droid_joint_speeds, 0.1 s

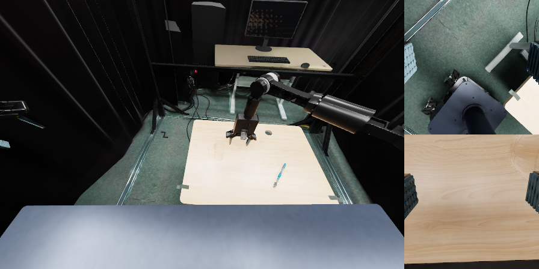R joints -6 72 -57 86 84 -134, 553 -202 127, 1 0 -100, 11 99 0, 83. L joints -52 -6 -113 78 -122 119, 355 491 447, 30 -1 -95, 62 -76 21, 84. Torso joints 162. Base. Camera 108 1 746, 64 0 -77, -1 -100 0

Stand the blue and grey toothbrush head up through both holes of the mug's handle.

[-0.13, -0.86, -0.70, -0.09, -0.15, 0.30, 0.00, 0.00, 0.00, 0.00, 0.00, 0.00, 0.00, 0.00, 0.000, 0.000, 0.000, 0.00]
